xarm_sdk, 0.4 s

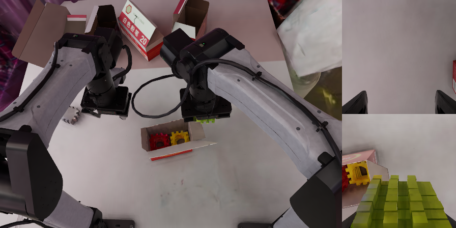R 263 -47 161, 7 -7 -99, 8 -99 8, 51. L 287 196 116, -6 8 -100, -6 -100 -8, 65. Camera 2 -6 722, 42 7 -90, 3 -100 -6
right.set_servo_cartesian([263.2, -47.3, 161.2, 175.5, -3.7, 5.1])
right.set_gripper_position(437)
left.set_servo_cartesian([286.6, 196.1, 115.6, -175.5, 3.6, -3.0])
left.set_gripper_position(560)

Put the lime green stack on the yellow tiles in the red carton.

right.set_servo_cartesian([259.0, 44.5, 145.9, 169.7, -6.2, 9.2])
right.set_gripper_position(399)
left.set_servo_cartesian([324.5, 312.3, 74.1, -181.2, 3.4, -18.1])
left.set_gripper_position(634)
